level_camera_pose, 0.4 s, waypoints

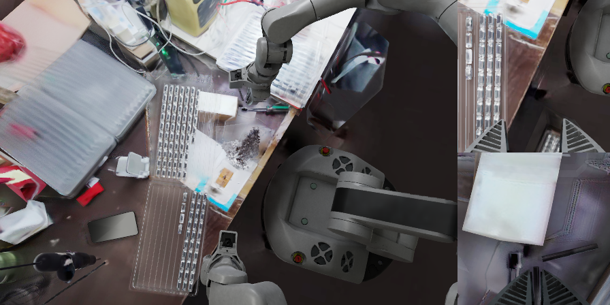R 68 1136 445, -12 99 -1, -8 0 100, 9. L -23 983 -74, -5 99 9, 99 6 -11, 59. Camera 1153, 0 97 22, 100 0 0
R517784361488599499492500600009 L494746232495599509599506489059

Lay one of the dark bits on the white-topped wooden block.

R517783361488599499492500600010 L494746232495599509599506489060
